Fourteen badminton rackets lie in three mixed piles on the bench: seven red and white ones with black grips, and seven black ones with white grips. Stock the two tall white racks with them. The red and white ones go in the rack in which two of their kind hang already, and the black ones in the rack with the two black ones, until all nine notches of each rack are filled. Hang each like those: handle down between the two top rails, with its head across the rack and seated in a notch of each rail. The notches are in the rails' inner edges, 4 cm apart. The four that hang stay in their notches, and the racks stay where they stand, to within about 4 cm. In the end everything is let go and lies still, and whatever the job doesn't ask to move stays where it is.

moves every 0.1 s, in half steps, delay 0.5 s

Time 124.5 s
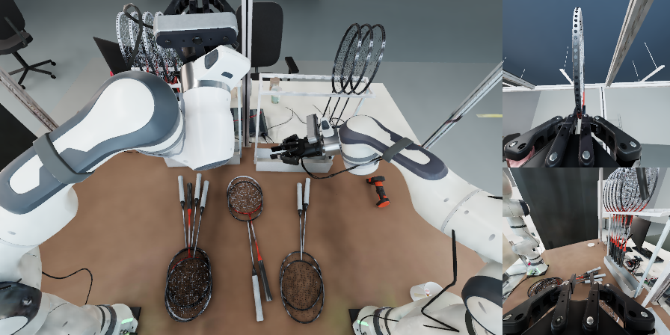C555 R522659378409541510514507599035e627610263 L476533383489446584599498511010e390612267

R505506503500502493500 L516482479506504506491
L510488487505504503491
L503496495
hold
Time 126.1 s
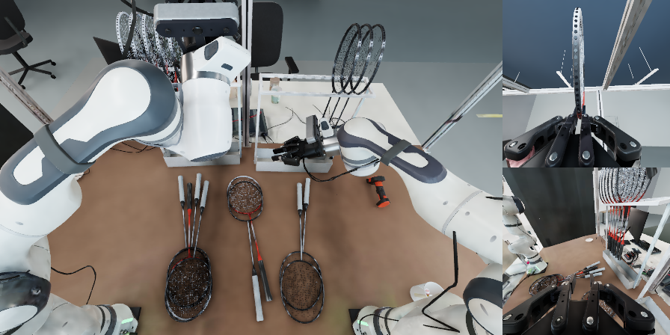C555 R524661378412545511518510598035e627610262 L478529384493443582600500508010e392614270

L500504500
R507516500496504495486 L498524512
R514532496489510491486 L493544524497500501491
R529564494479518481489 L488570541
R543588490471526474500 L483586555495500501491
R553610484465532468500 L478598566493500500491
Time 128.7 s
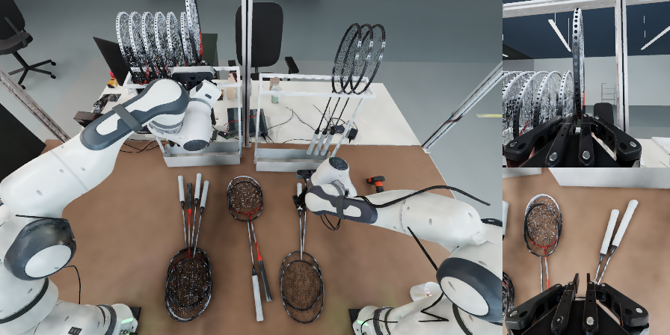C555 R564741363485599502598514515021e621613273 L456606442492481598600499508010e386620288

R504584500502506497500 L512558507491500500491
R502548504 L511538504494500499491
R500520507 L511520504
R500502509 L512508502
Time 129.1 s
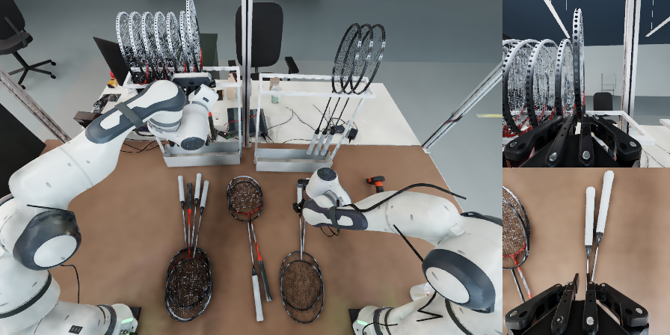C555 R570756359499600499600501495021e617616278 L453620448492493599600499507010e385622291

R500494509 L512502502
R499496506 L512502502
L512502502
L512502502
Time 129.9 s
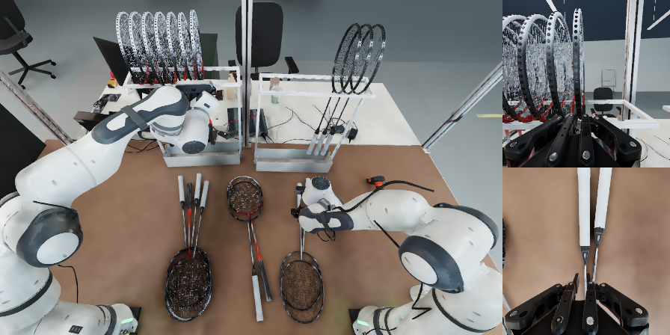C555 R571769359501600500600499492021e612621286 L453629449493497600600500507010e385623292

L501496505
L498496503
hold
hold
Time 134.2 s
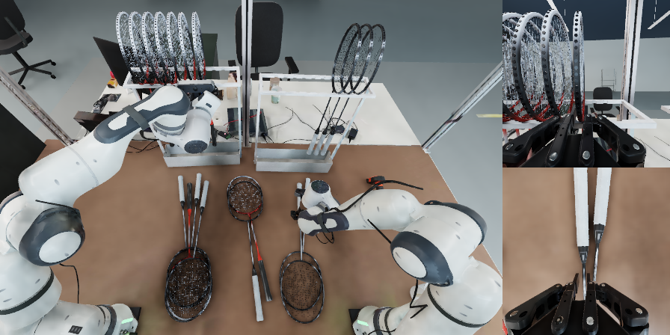C555 R571776358500600500599500490021e610624289 L454629449492497600600500508024e386623293

R497512505 L504478348478496467500
R496508507 L501472369472496456500
R496508507502502501480 L502470395467496453506
R496508507502502501480 L511472416463500451506
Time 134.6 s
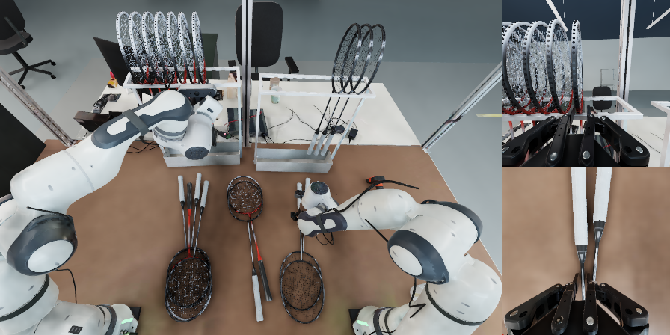C555 R572778357500600499599499490021e609625290 L457629441493498600600499507029e385620287

R497506505501500498483 L520474429462504450500
R497506505501500498493 L526474434463506449500
R498480503501500498493 L531470437464508450500
R499454502501500498493 L533466438464508450500
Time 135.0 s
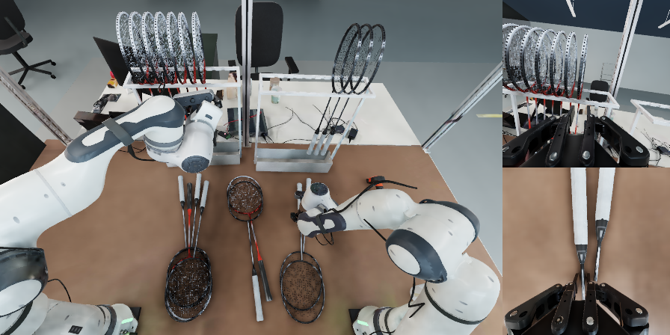C555 R572779357500600499599499490019e608625291 L460626420492513599598482510030e384612271

R497406501500502500493 L535460442465510448500
R495360497497504501493 L535456446467510449500
R484320496493514508493 L533454450468510447500
R474298497489522515493 L534454453468510447500
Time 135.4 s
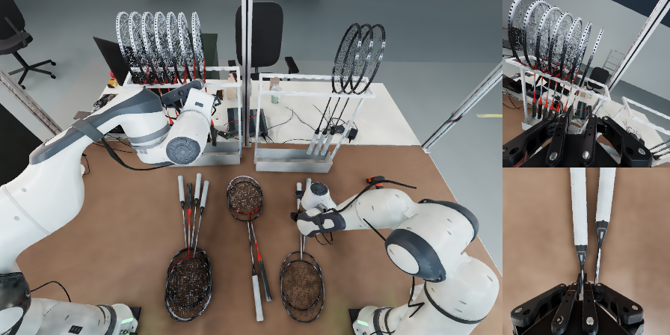C555 R572779358500600500599500489008e609625291 L463623408497536593590460518035e383610262

R457296499483534525493 L533454454468510447500
R443304502478542531493 L533454454468512447500
R433318505475546536493 L531456458467512449500
R425326510474546538493 L528456459467512449500
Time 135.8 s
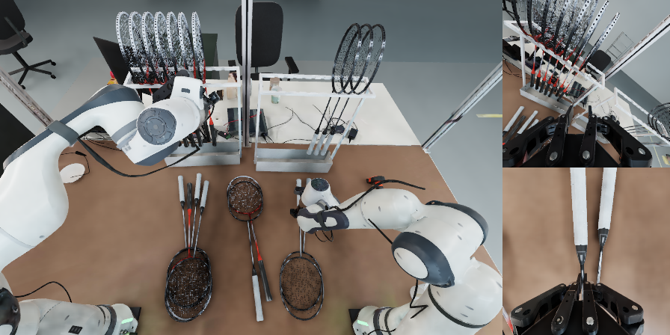C555 R569770361499600500599501489008e611622287 L468621397512555583577443527035e382609256

R422332511473544540493 L525456461467512449500
R421332510472540541493 L524456463469514450500
R423328509472534544493 L520458465469514450500
R425324510472530544493 L519458467470516448500
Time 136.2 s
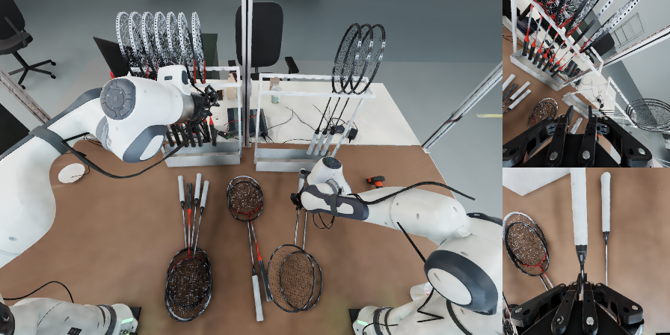C555 R561742364484599496595514473008e619615276 L474617389533564570561429536035e381608253

R429322508474524545493 L512460470470516448500
R431320509475520548493 L509462473472516447500
R432320507475518548493 L503464474471514449500
R432322507474516550493 L498468476471514449500
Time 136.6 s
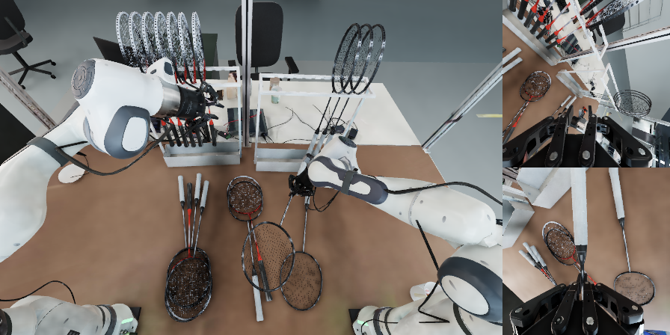C555 R549717368460591491582531452008e622612272 L479614381555564554543423547035e379608251

R432322507476514551493 L492470477471514449500
R431324509475512552493 L487470479472514447500
R430324510474512554493 L481472480472514447500
R429326512474510554493 L479474481472514447500
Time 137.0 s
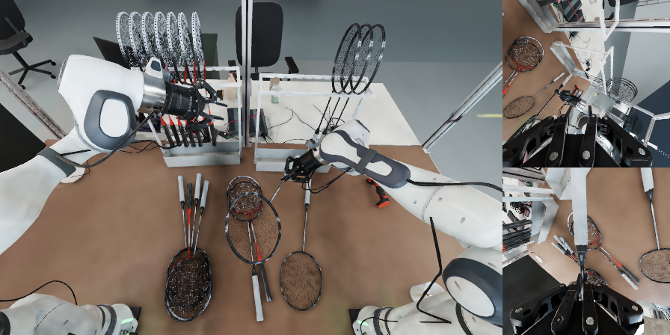C555 R536692372437577490565546440008e624612271 L484609375576553536526423558035e377608251

R426328513473508556493 L495476485473514450500
R422332515473506556493 L510478487473512450500
R423342514472504553493 L547484495480510463500
R424350512474502550493 L579490503485506473500
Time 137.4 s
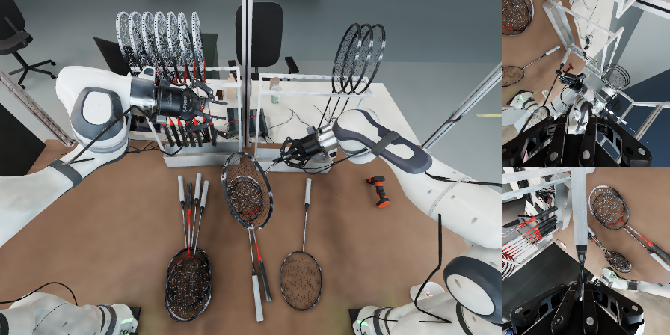C555 R525665376417555491545557431008e624612271 L485604371592534521510429570035e375608251

R436380507477500540493 L580496513493502484500
R448404502482498531493 L571498525498498492500
R466442499485498519493 L545496535
R477466496488496509493 L522492538503494499500
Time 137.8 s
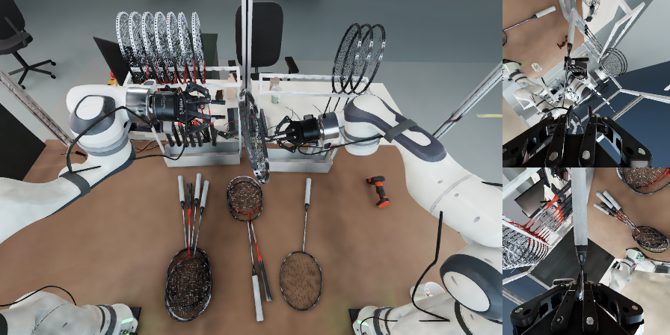C555 R514639380404526494521562424008e623612272 L486600367599510509499440580035e374608252

R486482492489496503493 L506490538504492500500
R489486491490496501493 L501492538504492500500
R491488488491496500493 L501494535503492502500
R491488488491496500493 L499496534502492501500
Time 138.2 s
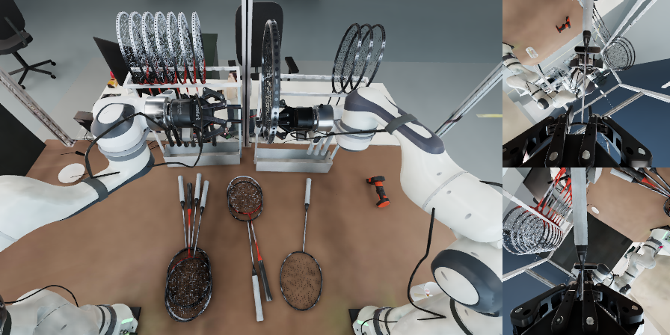C555 R506622382400504495506559420008e621614275 L497600363600501503498446584035e376608255

R491490488493496500493 L500498528502494501500
R496494491496498500493 L501502519
R500498496 L501502510
L501502503
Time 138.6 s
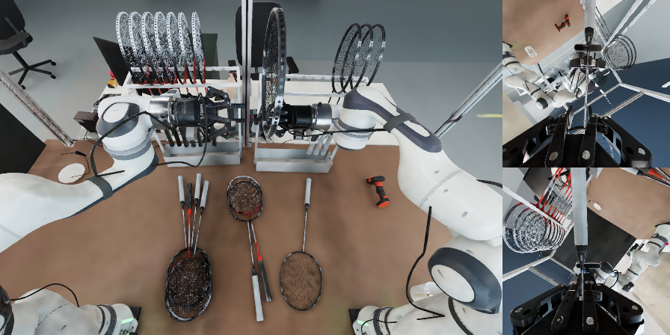C555 R505621383400501495504559419008e620614276 L499599364600500503497445584035e377608257

R504502500
hold
L499502497
R500500496 L499502497
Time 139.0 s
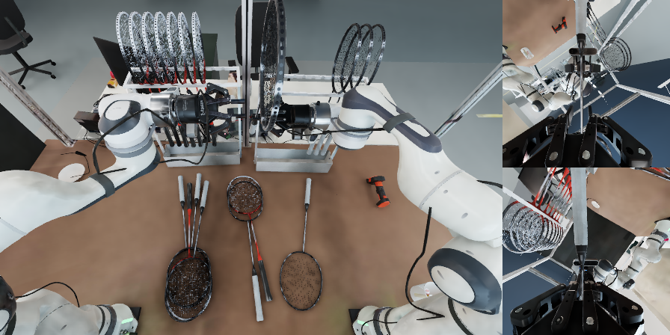C555 R503619382400501494505556417008e620614276 L499599368600500506495445583035e378609258

R500500496
hold
hold
hold
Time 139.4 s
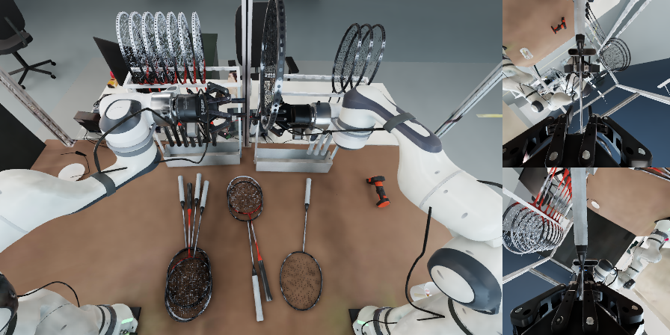C555 R504619382400501494505556417008e620614276 L499599368600500506495445583035e378609259

hold
L510500499
L522500499
L537500500
L549502503502500501500
L556502507
L560502509
L551502511
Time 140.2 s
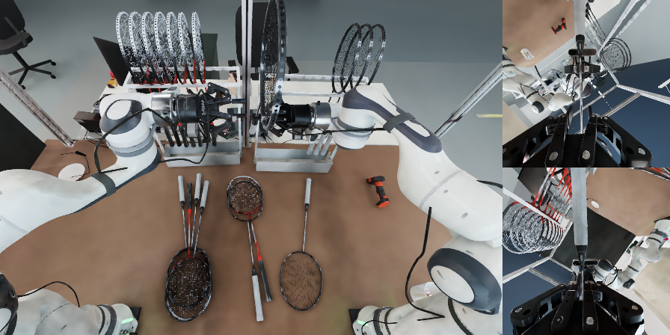C555 R503619382400501494505556417008e620614276 L500599368600501506495444583035e379609259

L544500511
L528500511
L517498510
L511498509498502499465
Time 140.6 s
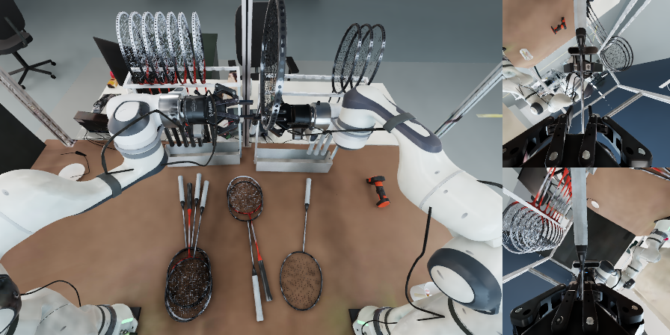C555 R503619382400501494505556417008e620614276 L505599367600501507495444583035e380609260

L508500507498502499465
L506500506498502499469
L507500504498502499479
L505500503498500499488
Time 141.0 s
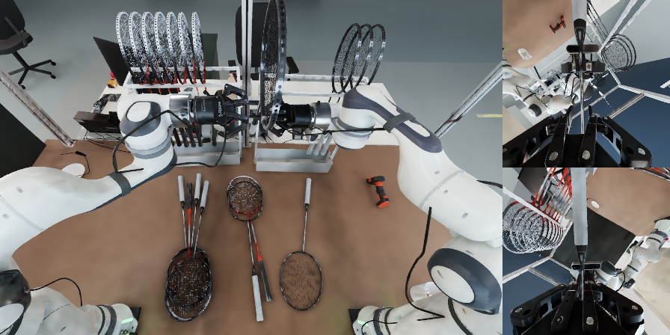C555 R503619382400501494505556417008e620614276 L511599368600501506495443582035e382610263

L503500502498500499493
R501502498500498500527 L502500501498500499493
R504502498500498500527 L502500501498500499493
R528502500498498499526
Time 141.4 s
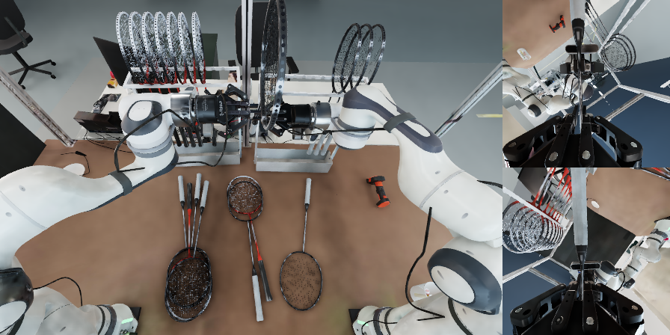C555 R504619382400501494505556417008e620614276 L511599368600501506495443582011e383610264

R555504504499500497515
R603506506499496486505 L495494501
R640510501497492473500 L495492501
R636510495495488453512 L496494500
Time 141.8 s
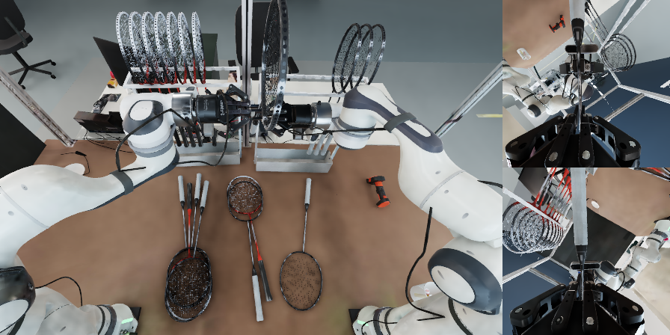C555 R504619382400501494505556417014e620614276 L512600369600501506496443582008e383610264

R617508489493484440512 L497496498
R581506487496482431510
R555506492499482428500
R540510502507484428500
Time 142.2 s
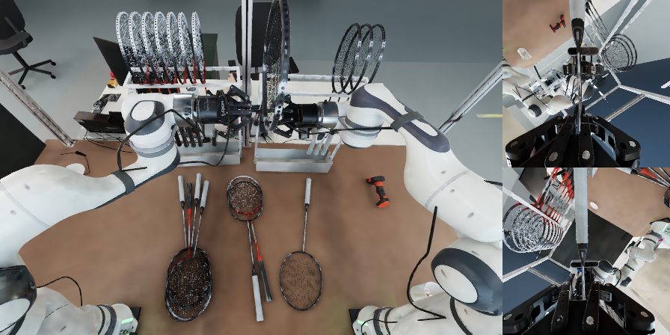C555 R512619382400504492509556418035e622614275 L512600369600501506496444583008e384610265

R533516514512486426500
R527518525520488429500
R523518529529490429500
R515516530536490433500
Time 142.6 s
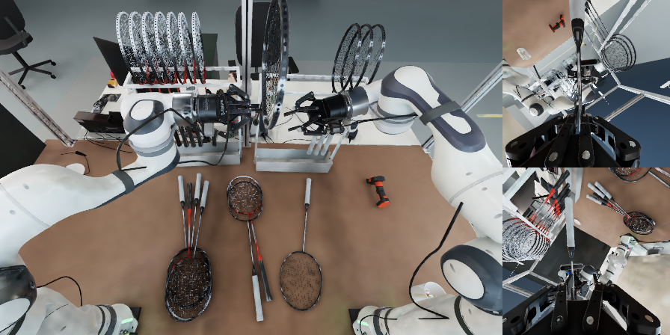C555 R531621377407532483532549419047e626613274 L512599369600501506495444583008e383610265

R512512528542490434500
R512510528546492439500
R512506528552494442500
R514504524556494447500 L499502497
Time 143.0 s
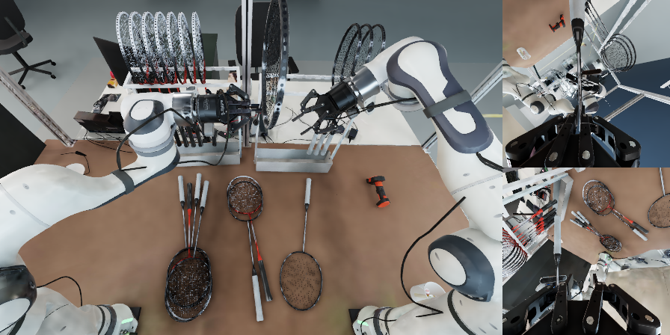C555 R539622374427565479555539427047e624615280 L512599369600501506495444583008e383610265

R514502520559490449500 L499504497
R516498516564488453500 L499504497
R517498510563486458500 L499504497
R521500500563486458500 L499504497
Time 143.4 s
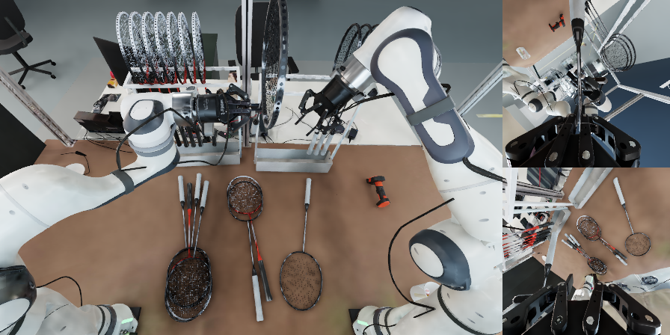C555 R543624374453588492571532437047e618618284 L512599369600500506495444583008e383610265

R520504493562484460500
R515506486564484461500
R511506481564484461500
R505504475565484463500
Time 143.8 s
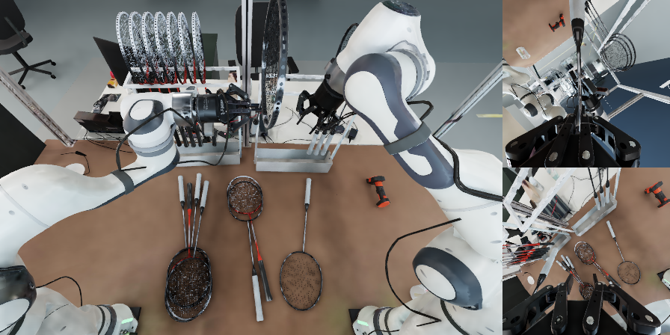C555 R546624377480596519581527447047e615616277 L512599369600500506495444583008e383610265

R501500473566484464500
R498498471568484465500
R496494470568484465500
R493492468567484467500
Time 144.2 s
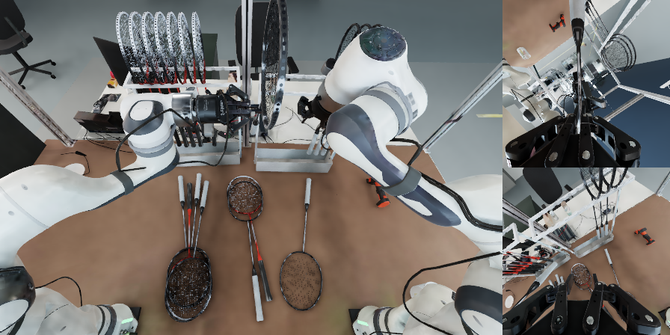C555 R551622379501588548589521459047e622610263 L512599369600501506495444583008e383610264

R491488467569484468500
R489484464569482468500
R484480459569480468500
R478472446568478470500
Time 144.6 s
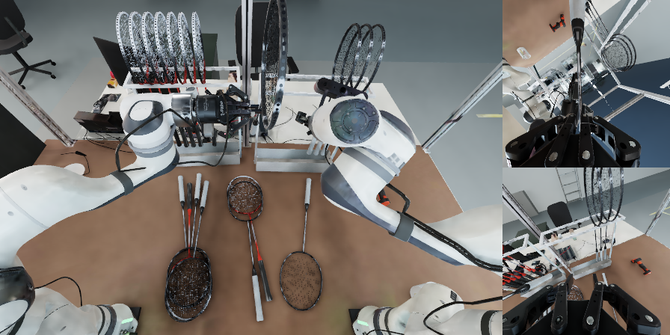C555 R553620377516565574594513469047e631608251 L512599368600501506495444583008e383610264

R472468436569476472500
R461460420568472474500
R453454409567470476500
R437448388565464479500
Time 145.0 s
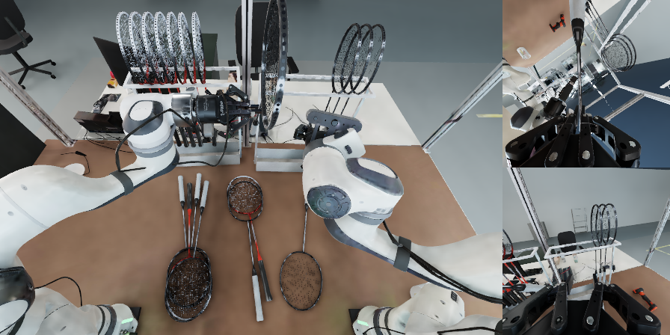C555 R554617373522532592597504476047e638608242 L512599368600501506495444583008e383610264

R425444374564460481500
R406444361555456488500
R395446357546454492500
R383448355535454495500
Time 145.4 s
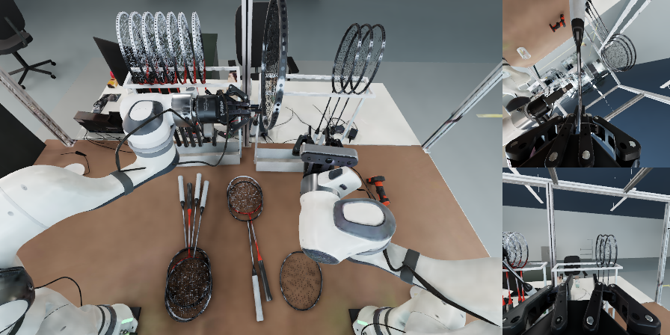C555 R551612364515494599599495485047e643609234 L512599368600501506495444583008e383610264

R373450356530452496500
R369442395523454497500
R369436435518458497500
R391440489510470499500
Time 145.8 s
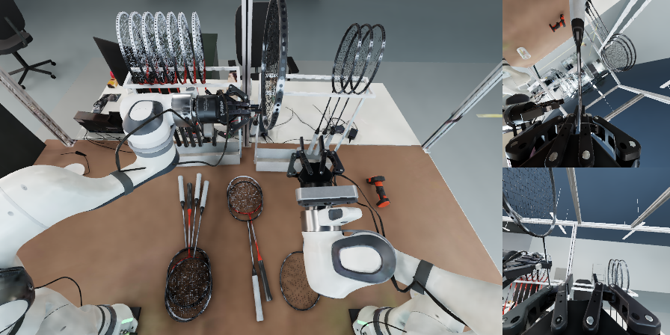C555 R540603346494463593599489502047e648612227 L512599368600501506495444583008e383610264

R410448525504480498500
R429470535499488497500
R445486531497490498500
R454496520495492497500
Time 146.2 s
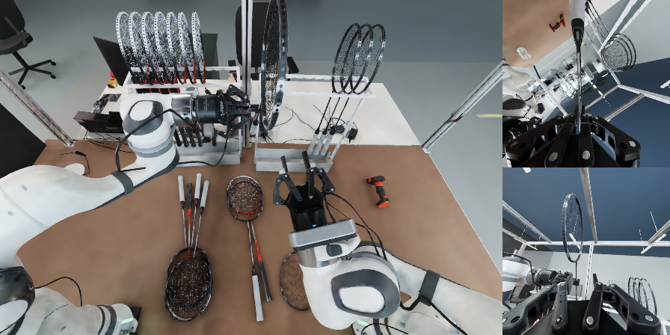C555 R525594326475448582597486520047e650613224 L512599368600501506495444583008e383610264

R460498509498492496500
R464498507498492496500
R467498506498492496500
R473498507498494496500
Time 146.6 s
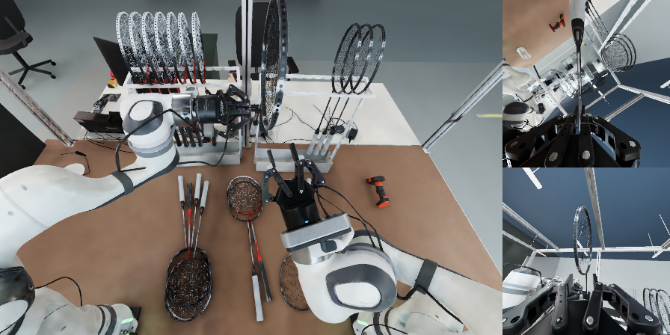C555 R517587326470444577595485526047e647611227 L512599368600501506495444583008e383610264

R481498505
R487500502
R494500499
R498500496
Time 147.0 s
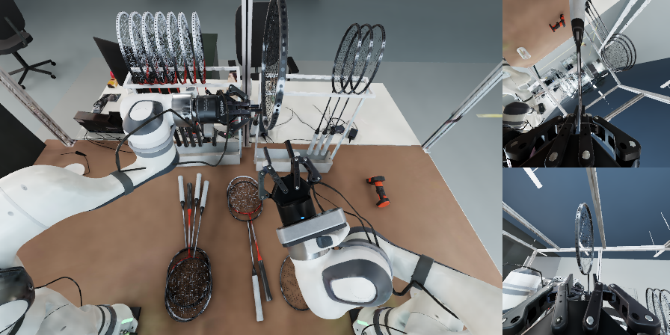C555 R515587327468445577595485528047e645611229 L512599368600501506495444583008e383610264

R501500494
R503500495
R504500498
R505500499
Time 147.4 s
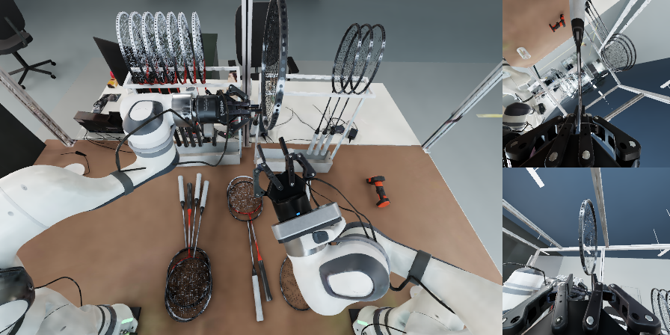C555 R512586328466446577594484530047e644610230 L512599368600501506495444583008e383610264

R505500499
R505500499
R505500499
R505500499
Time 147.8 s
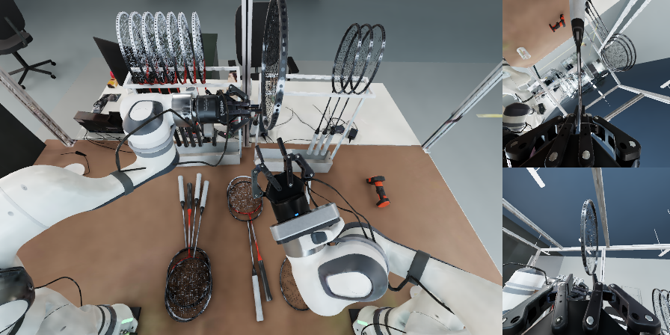C555 R511586328466446577594484530047e643610230 L512599368600501506495444583008e383610264

R501494505499508506500
R500490512499516511500
R495482525496530519500
R488480537494540522500
R480474555493542521500
R473472572490542517500
R478474579490532513500
R481476577490524506500
R489488556492516502500
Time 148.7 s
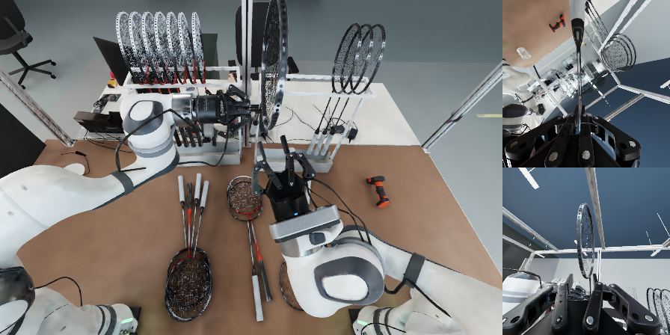C555 R513583328474443578596490524047e640610231 L512599368600501506495444583008e383610264

R495496534493514500500
R497502514494510499460
R498508508495510497460
R499510506495510497460
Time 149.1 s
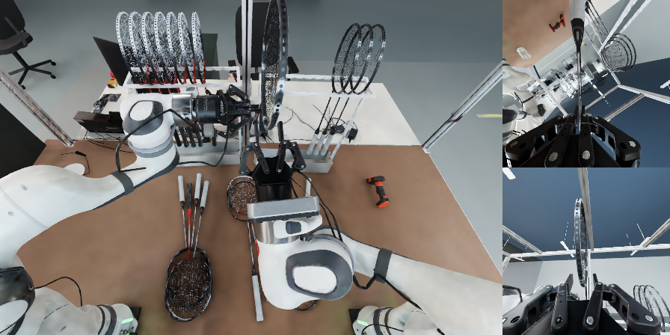C555 R510578335492442581599500510047e630608239 L512599368600501506495444583008e383610264

R499512506493510496468
R498510503494508499478
R497508501496506500488
R497506501496504500490 L497498501500500500527
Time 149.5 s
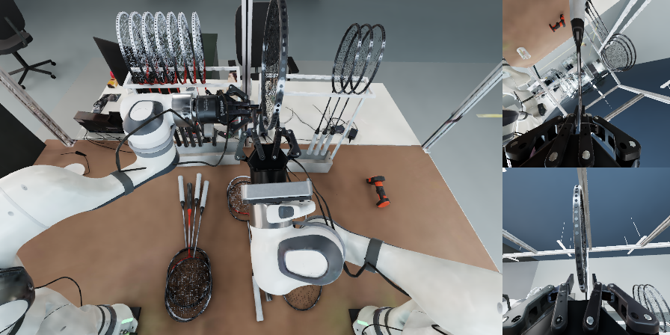C555 R510576340495443582600502508038e626608243 L512599368600501506495444583008e383610264

R497506501498502499490 L493498500502500501527
R508482502498500499490 L470498499502500501525
R521450503 L449498496500500500516
R543402509504502500490 L409512490502504504507
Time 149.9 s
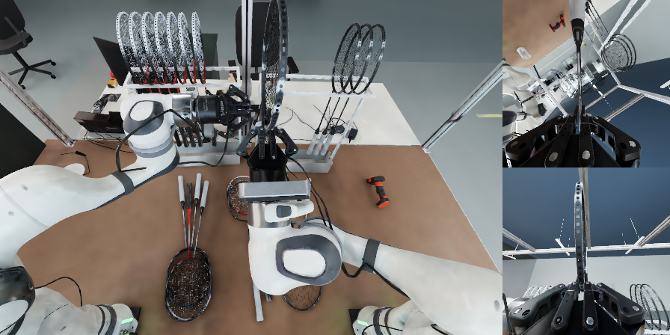C555 R510576341497444583600501504011e626608244 L512600368600501506495444583008e383610264

R559368513 L376528480502506508500
R570340519505500499490 L369576476507510520500
R579328520505500499490 L378620472511514534500
R583332531 L409660469514518545500
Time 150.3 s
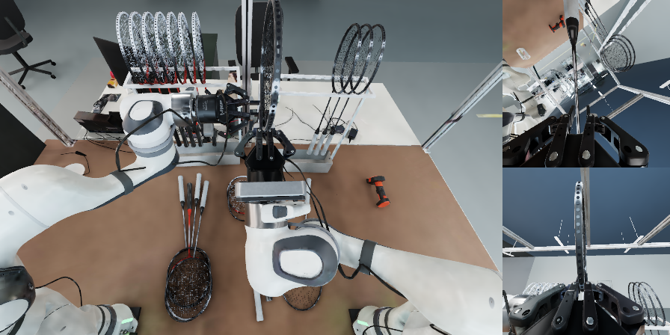C555 R509577341498446584600500503011e625608244 L511599370600501507494444583031e383610264

R583342545504498498490 L435678469514520547500
R584364566 L450684471515522550500
R584382583502498497490 L455684474515522550500
R581408597 L456670477514522547500
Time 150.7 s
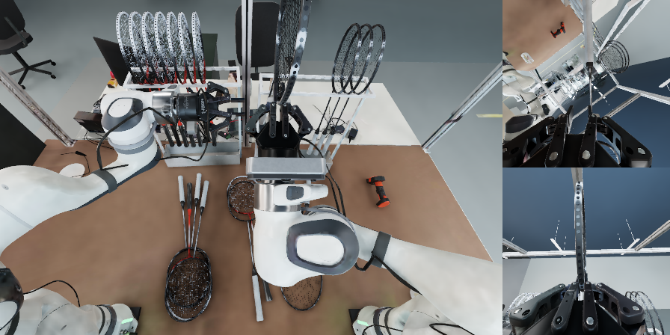C555 R517560343501444583600501499011e627608243 L496603372600504506497441581035e379609261

R576424605 L454658483514522545500
R555448594 L459626483510520535500
R540464578 L464600486506516529500
R517478547 L473562487502512520500
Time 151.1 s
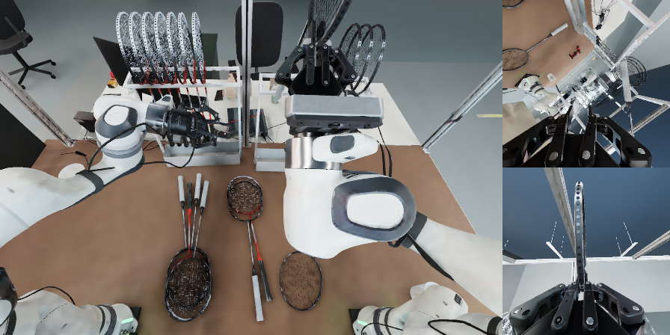C555 R530537350503443582600502498011e630608243 L487627370596527501517436575035e376609259

R503484523501494498490 L480536486500508512500
R497488505501494498490 L483520486498506508500
R497488501501494498490 L483516486498506508500
R500490500501494498490 L485516487498506508500
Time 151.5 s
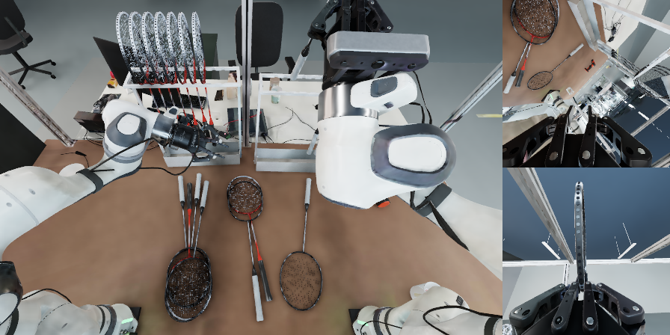C555 R542527365504443582600502496011e630608247 L482649369589546496536436568035e377609261

R501490498501494498490 L485514487497506505500
R503494499 L488510489497504505500
R506496501 L493506492
R506500501 L497504494
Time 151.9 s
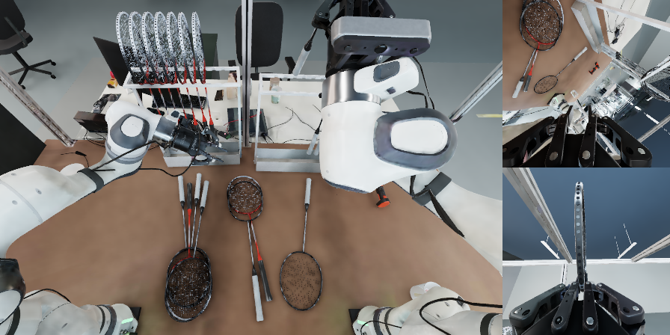C555 R543526369504444583600502496011e629608250 L481653369587549495540437566035e377609262

R504500500 L500500496
R504502498
R504500498
R502500497
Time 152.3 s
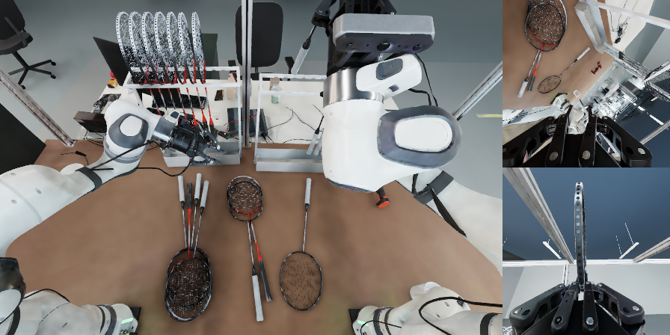C555 R543524369502443582600501498011e629608250 L479655368586551493543438566035e377609262

hold
hold
hold
R500504500
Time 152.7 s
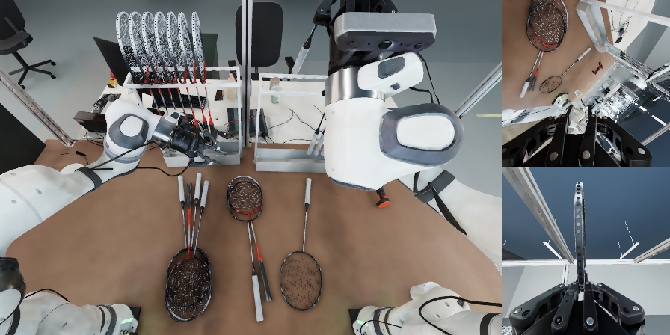C555 R543524369501443582600500499011e629608250 L479655368585552492544438565035e377609262

R500504500
R500504500
hold
hold
